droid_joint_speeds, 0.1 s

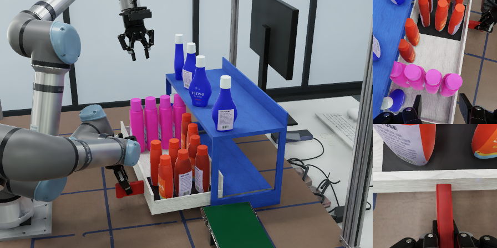R joints 148 -42 66 -126 -106 53, 387 357 66, 31 2 -95, 6 -100 0, 18. L joints -34 -110 -54 -121 72 132, 491 708 412, 11 -36 -93, -96 -28 -1, 52. Camera 269 -1102 1005, 19 88 -43, 98 -21 0

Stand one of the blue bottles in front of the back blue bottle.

[0.00, 0.00, 0.00, 0.00, 0.00, 0.00, 1.00, 0.01, -0.35, 0.71, 0.10, -0.53, -1.09, 0.40]
